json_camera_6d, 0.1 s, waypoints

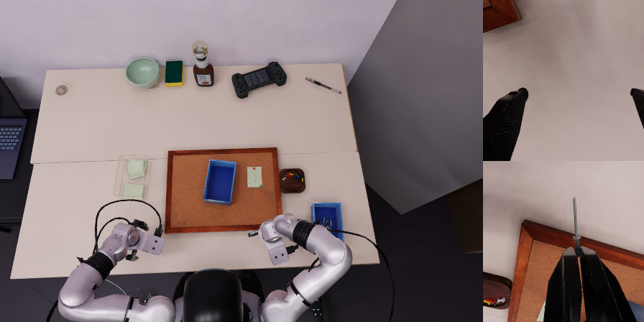R 83 230 1032, 2 29 96, -94 34 -8, 3. L -315 257 1030, -1 37 93, -24 90 -36, 81. Camera 1130, 1 -35 -94
{"right": {"position": [0.083, 0.230, 1.032], "rotation": [0.351, 0.894, -0.280, -0.936, 0.342, -0.083], "gripper": 0.003}, "left": {"position": [-0.315, 0.257, 1.030], "rotation": [0.971, 0.228, -0.076, -0.240, 0.902, -0.360], "gripper": 0.081}}

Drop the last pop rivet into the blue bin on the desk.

{"right": {"position": [0.141, 0.218, 1.032], "rotation": [0.263, 0.923, -0.280, -0.963, 0.269, -0.016], "gripper": 0.000}, "left": {"position": [-0.315, 0.257, 1.030], "rotation": [0.971, 0.226, -0.077, -0.238, 0.902, -0.360], "gripper": 0.081}}
